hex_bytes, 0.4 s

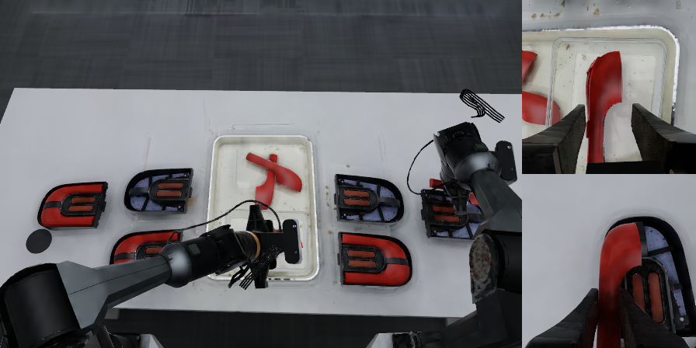R 415 744 327, 42 91 4, -9 9 -99, 19. L 10 772 208, 34 90 29, 6 28 -96, 44. Camera 856, -1 90 43, 100 2 0

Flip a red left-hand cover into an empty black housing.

7FF81089F7CD83C7C7FFF8008008008008008008F4
